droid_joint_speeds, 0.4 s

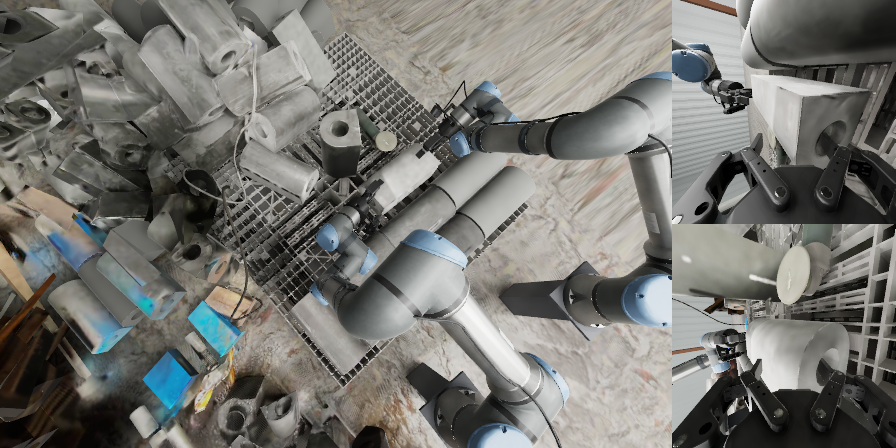R joints -95 -154 -85 -42 147 -13, 662 -224 108, -2 84 -55, 1 -55 -84, 87. L joints -81 -155 -98 -10 28 172, 663 -22 111, 19 -87 -46, -10 45 -89, 88. Camera 458 331 1204, 17 -14 -97, -61 -79 1

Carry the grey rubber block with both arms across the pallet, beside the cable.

[0.01, -0.01, -0.01, 0.03, 0.00, 0.02, 0.00, -0.02, -0.02, 0.02, 0.03, 0.00, -0.04, 0.00]
